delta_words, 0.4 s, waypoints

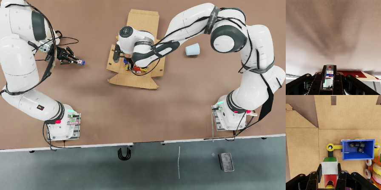R -85 1076 548, 1 100 -1, 12 1 99, 37. L -470 1090 598, 77 61 -17, 21 0 98, 19. Camera 1139, -1 95 31, 100 1 0

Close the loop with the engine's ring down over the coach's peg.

R down 3 tipaway 0 open 11 L right 0 close 1
